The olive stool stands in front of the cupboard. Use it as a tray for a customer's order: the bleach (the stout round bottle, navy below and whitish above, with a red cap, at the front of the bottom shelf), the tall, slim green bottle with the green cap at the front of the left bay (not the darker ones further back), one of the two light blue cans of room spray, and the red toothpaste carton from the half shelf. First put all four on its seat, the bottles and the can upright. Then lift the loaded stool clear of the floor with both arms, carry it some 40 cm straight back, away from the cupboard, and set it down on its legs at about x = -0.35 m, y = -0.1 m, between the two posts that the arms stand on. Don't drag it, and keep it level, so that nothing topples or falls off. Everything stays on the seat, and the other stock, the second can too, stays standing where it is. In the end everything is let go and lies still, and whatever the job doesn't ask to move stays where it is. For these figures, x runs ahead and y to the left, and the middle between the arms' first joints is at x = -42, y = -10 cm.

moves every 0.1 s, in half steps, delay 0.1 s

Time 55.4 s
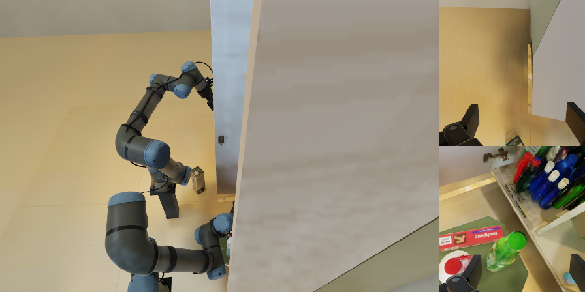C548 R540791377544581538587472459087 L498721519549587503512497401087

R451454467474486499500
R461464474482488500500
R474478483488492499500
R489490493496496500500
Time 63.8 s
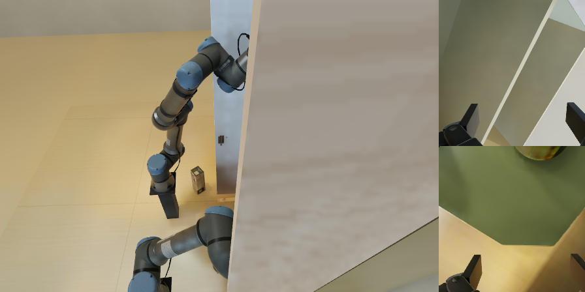C548 R564875352487599510577504563087 L560561432566425500430439537087

hold
L502504498
L507520491508498505500
L512544477517494514500
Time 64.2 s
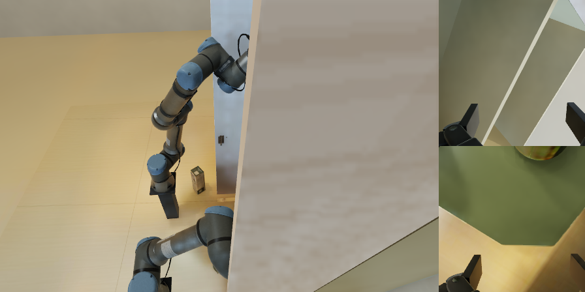C548 R564875352487599510577504563087 L560562431566425500430438536087

L518572466528492521500
L519598456535490528500
L517626450545490531500
L510652445553490536500
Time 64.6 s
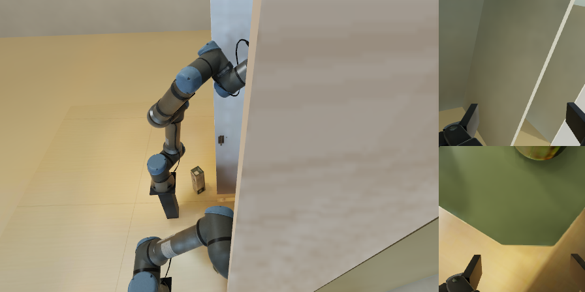C548 R564875352487599510577504563087 L563576425576436491438424521087

L500682446562490537500
L485706450568492539500
L468730456574496540500
L449748466578500540500
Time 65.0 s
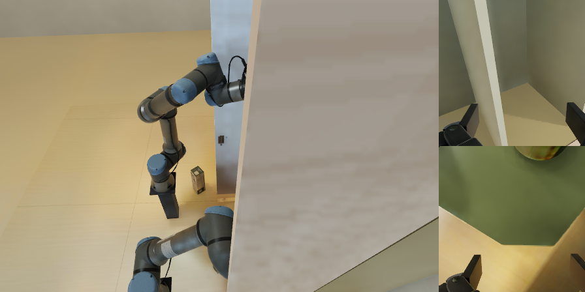C548 R564875352487599510577504563087 L563609415590463475458411484087

L430764478582504539500
L410772494584510539500
L392776511587514537500
L376776527585520537500
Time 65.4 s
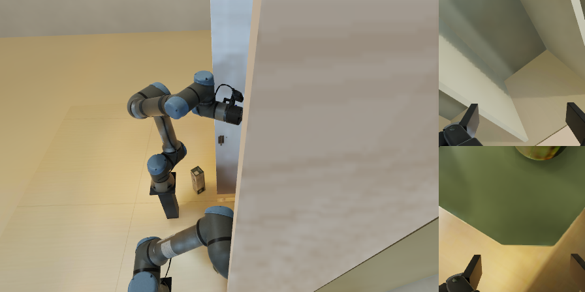C548 R564875352487599510577504563087 L549658412593503463479423440087

L365768542583524535500
L357756555577528534500
L354740565573530532500
L355720573565532529500
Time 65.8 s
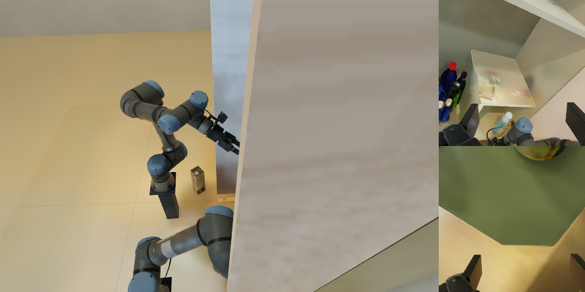C548 R564875352487599510577504563087 L525706420582543461480458411087

L363694576560532526500
L373668575552530524500
L390640567544526521500
L409612559534522518500
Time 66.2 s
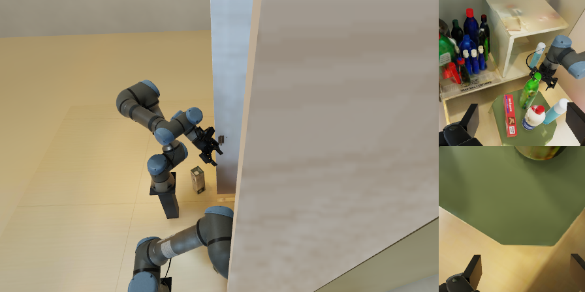C548 R564875352487599510577504563087 L500741434566568468467488407087

L433580545525516515500
L459548528515510510500
L483520512508504505500
L496506504
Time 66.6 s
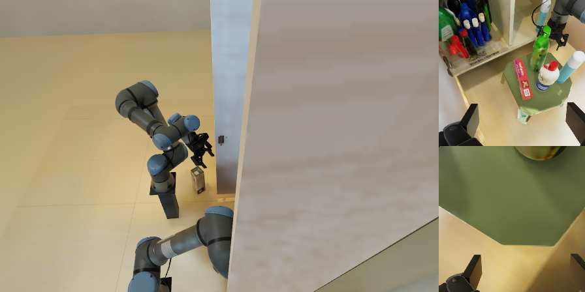C548 R564875352487599510577504563087 L489754441557578473458498409087

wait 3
L504504496
L518520484504502500500
L536542464506506503500
L552570445510510505500
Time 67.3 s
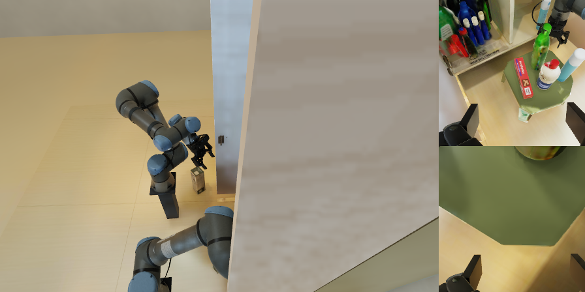C548 R564875352487599510577504563087 L491757440556578473457500410087

L561598432511514507500
L568626425515516508500
L570652425517518510500
L566676429519518510500
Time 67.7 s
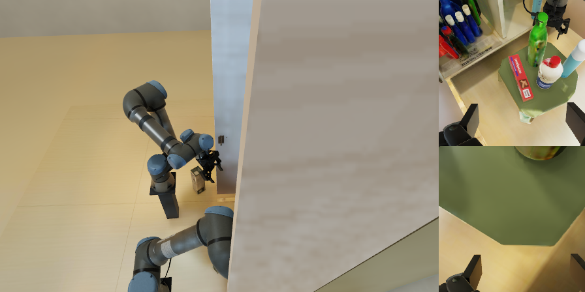C548 R564875352487599510577504563087 L502775427551583475450505414087

L555698437519520512500
L540714450519522512500
L524724464517524512500
L508726483517522512500
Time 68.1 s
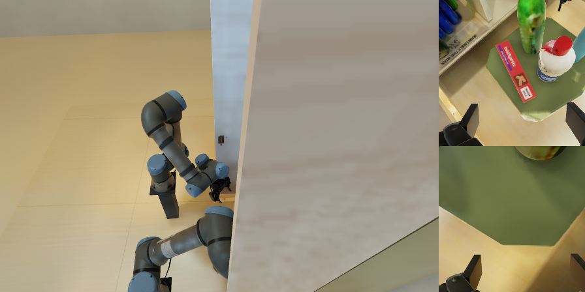C548 R564875352487599510577504563087 L512811416542589479438511422087

L492720497515522512500
L477708510515520512500
L466688520511518511500
L461662526511516509500
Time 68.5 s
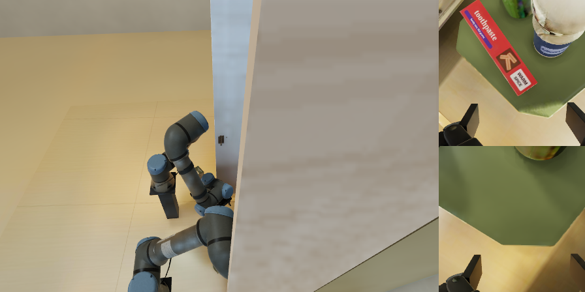C548 R564875352487599510577504563087 L510850415533593483427513433087

L461632528507514509500
L467598525507510507500
L476560516504506504500
L489526507
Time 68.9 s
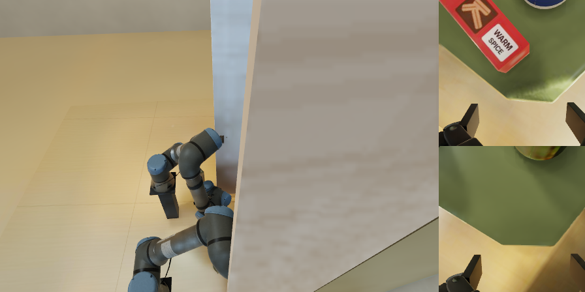C548 R564875352487599510577504563087 L504873420527595485422512439087

L496506502
hold
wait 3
R502512502502500498500 L502512500
R504524504504500496500 L502524500
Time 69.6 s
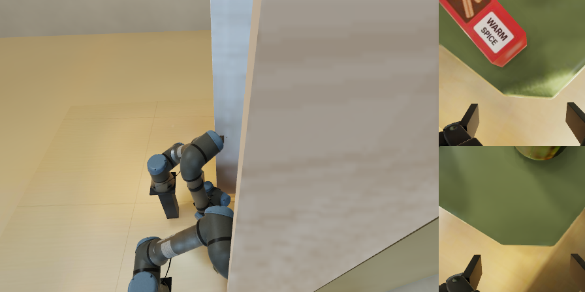C548 R564875352487599510577504563087 L503875421526595485421513440087

R504534504505498494500 L504534500
R502528502 L502528500500498500500
R500528502 L502528500
R500528500 L500530500
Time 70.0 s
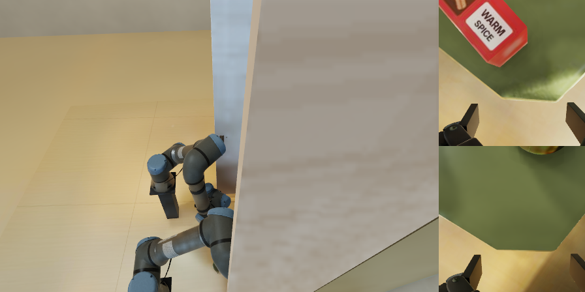C548 R565880352489599511577501564087 L503880421526595486421513440087

R502532500 L500534500
R502532500 L500534500
R502530500 L502532500
R502524500 L502530500
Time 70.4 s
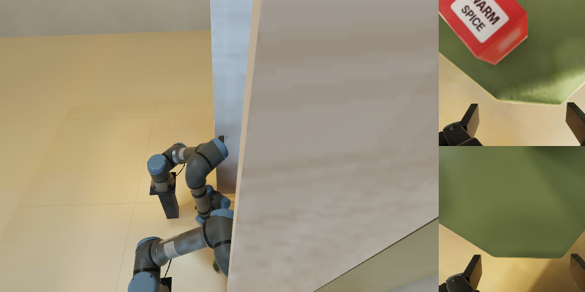C548 R564886352489599511577501564087 L503886421526595486421513439087

R502520500 L500526500
R502516500 L500524500
R502514500 L500522500
R502512500 L500520500
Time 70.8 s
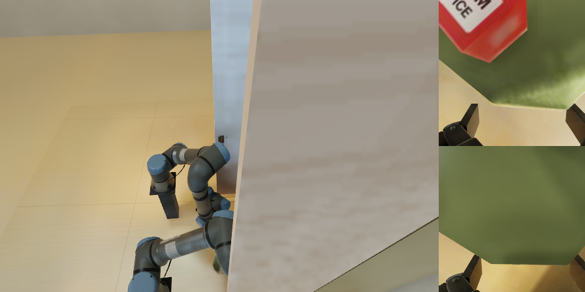C548 R564890352489599511577501564087 L503890420526595486421513439087

R502512500 L500518500
R502510500 L500516500
R502508500 L502516500
R502506500 L500512500
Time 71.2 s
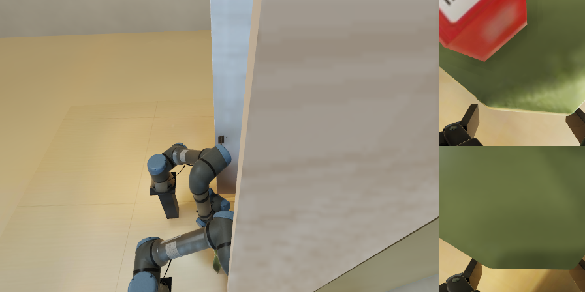C548 R564892352489599511577501564087 L503893420526595486421513439087

R502508500 L502510498
R502508502 L502510498
R500508502 L502510498
R500508502 L502510498
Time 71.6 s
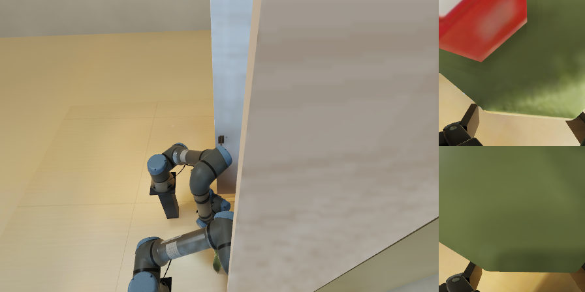C548 R564893352489599511577501564087 L504895420526595486421513439087

R500508502 L502508498
R500506502 L502508496
R502504502 L502506498
R502504500 L502506498
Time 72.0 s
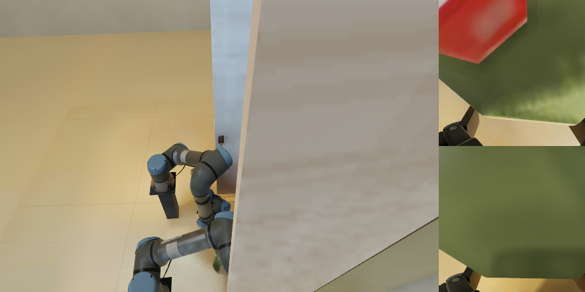C548 R564894353489599511577501564087 L504896420526595486421512439087

R500506502 L502506498
R500506502 L502506498
R500504502 L502506500
R500504500 L502506498
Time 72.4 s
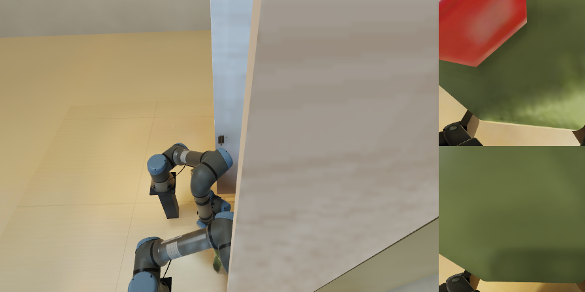C548 R564895353489599511577501564087 L504897419526595486421512439087

R500502502 L502506498
R500504502 L502504496
R500504502 L502504498
R500504502 L502504498
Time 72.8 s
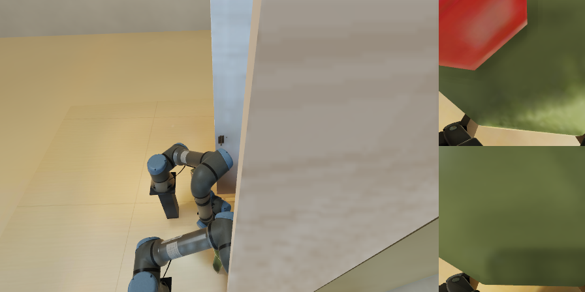C548 R564896353489599511577501564087 L505898419526595486421513439087

L502504498
hold
hold
hold
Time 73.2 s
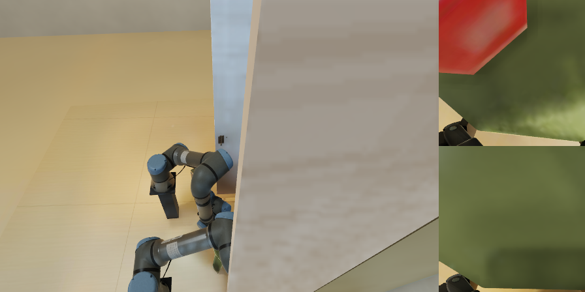C548 R564896353489599511577501564087 L505898419526595486421513439087

hold
R500500500502500498460 L500502500500500500460
R500500500502500498460 L500502500500500500460
R498502500500500500460 L500500500500500500460
R500500500500500502460 L502500500500500500460
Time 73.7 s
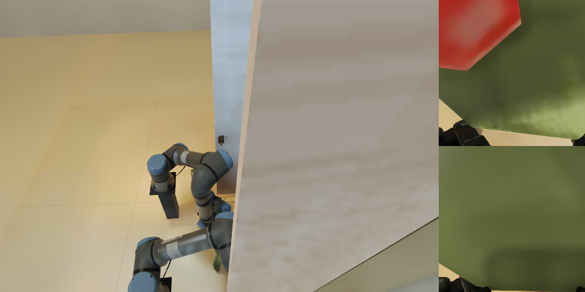C548 R564896353490599512577500564072 L505898419526595486422512439076

R500500500500500502460 L502500500500500500460
R500500500500500500460 L500500500500500500460
hold
hold
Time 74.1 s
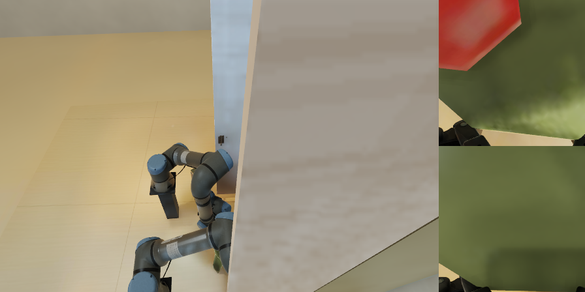C548 R564896354490599512577500564072 L505898419526595486422512439076

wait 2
R498496500 L502496498
R498492500 L502492498
R498484502 L502484496
R500476502 L504476496
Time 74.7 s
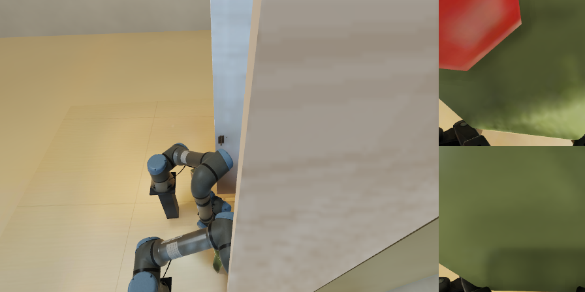C548 R564896353490599512577500564072 L505898419526596486422512439076

R500468502 L504468496
R500464502 L504464496
R500474502 L505474494
R500476502 L505478494
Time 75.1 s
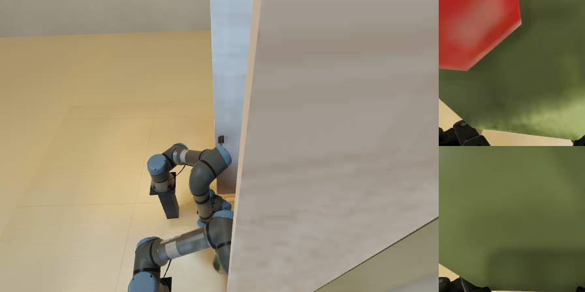C548 R564891354490599512577500564072 L505893419526596486422512439076

R500476502 L505478494
R500478502 L504480496
R500488502 L504488496
R500496502 L504496496
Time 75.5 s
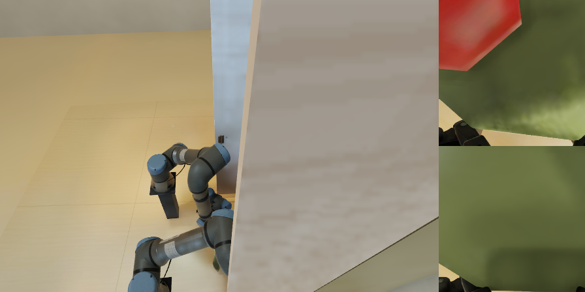C548 R564888353490599512577500564072 L505890419526596486422512439076

R500496502 L504496496
L504496496
L504496496
L504496496
L504496496
L504496496
L504496496
L504498496
L504498496
L504496496
R492498503 L495496493
R483498504500498500490 L487498491498498498490
R477498504500496500490 L477498488
R477496504 L475496485498496498490
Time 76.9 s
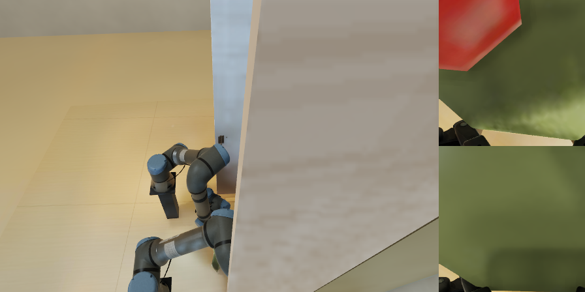C548 R562888354490599512577500564072 L502890419526596486422512439076

R476498503500496500490 L473496485
R475498505500496500490 L473496487498496500490
R476498503500494500490 L475496485
R474496503 L473496485498496500490
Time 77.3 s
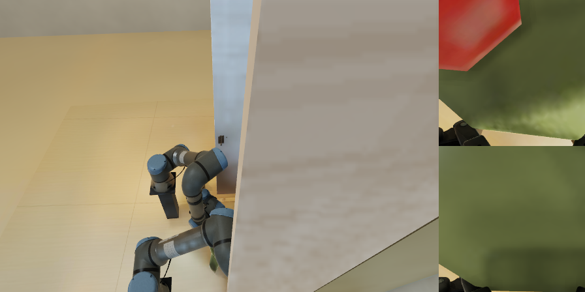C548 R558888354489599511575501566072 L497890417526596487424512437076

R474498503 L475496485
R473498505502496500490 L475498487498496498490
R475498505 L475498487498496498490
R474498503502494500490 L473498485
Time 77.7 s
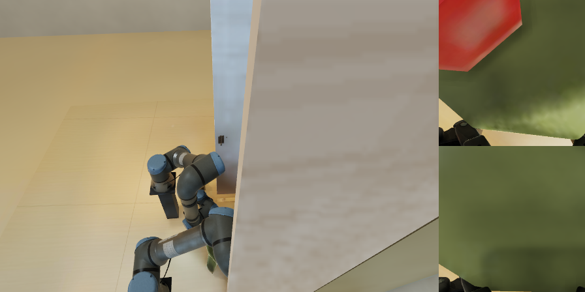C548 R553888354489599511574500568072 L491890416526596487425512435076

R474500503 L475498487500496498490
R474500503 L477498488
R473498505500496500490 L475500489498496498490
R472498503 L473500487
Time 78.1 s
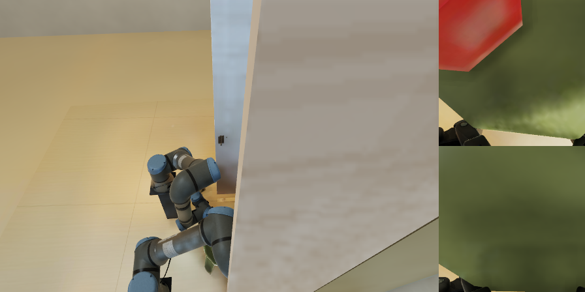C548 R549888354489599511572500569072 L486890415527596489426512433076

R477498504 L479500488
R476500501500496502490 L479498490500498498490
R476500503 L479498490
R470500503 L471500487500496498490
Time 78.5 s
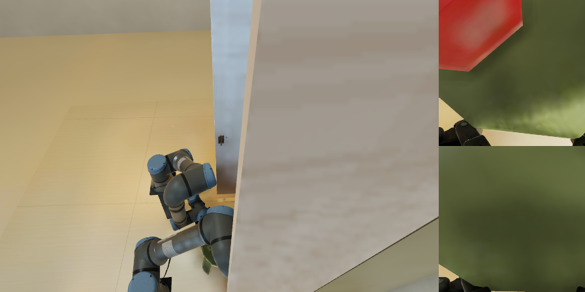C548 R546888354489599511571500571072 L481890413527596489428512432076

R477498504 L483500490
R477498504500496500490 L481500490
R477498504 L481498490498498500490
R470500503 L473500487
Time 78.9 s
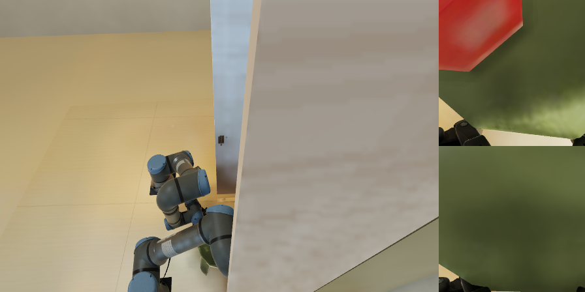C548 R542888354489599511570500572073 L476890413527596490429513431076

R470500503500496502490 L473500487498496500490
R470500503 L471500487
R472500503 L475498487
R472500501502498500490 L475500489498498498490
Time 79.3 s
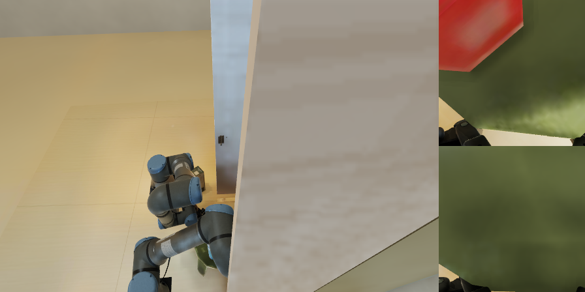C548 R537888354489599510568500573073 L470890411527596490430512430075

R472500503 L475500489
R474498503502496500490 L477500490
R474498503 L477498490498498498490
R472498503 L475500489
